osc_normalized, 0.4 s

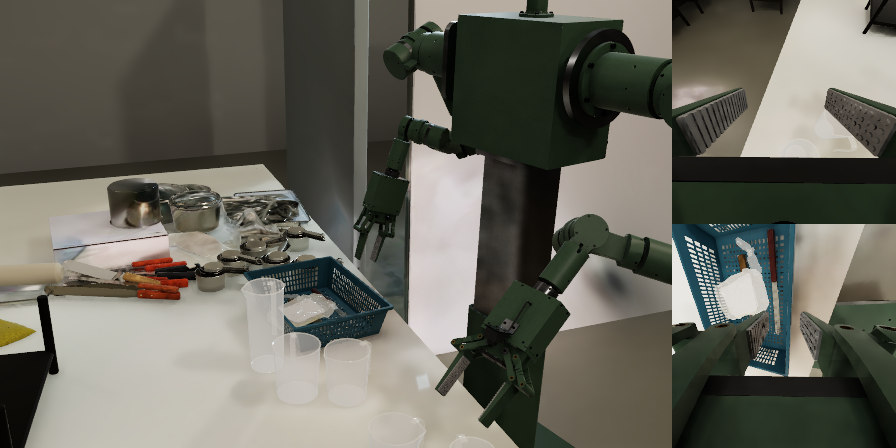R 257 -314 158, 32 -3 -95, -94 9 -32, 40. L 584 421 239, 74 2 -68, 1 -100 -1, 85. Base. Camera 1214 1091 862, -49 -80 -34, -85 52 0

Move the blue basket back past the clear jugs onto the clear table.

[0.007, -0.033, -0.117, 0.002, -0.003, -0.010, 0.01, 0.000, 0.000, 0.000, 0.000, 0.000, 0.000, -1.00, 0.000, 0.000, 0.000]
